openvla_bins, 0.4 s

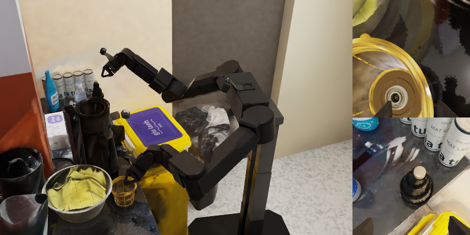R -378 -241 2201, -67 46 58, 30 -55 78, 62. L -202 264 1719, -61 70 39, 23 -31 92, 36. Base. Camera 1262, 0 -83 -56

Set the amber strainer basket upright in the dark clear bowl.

128 128 128 128 128 128 156 126 128 129 128 128 128 97 128 128 128
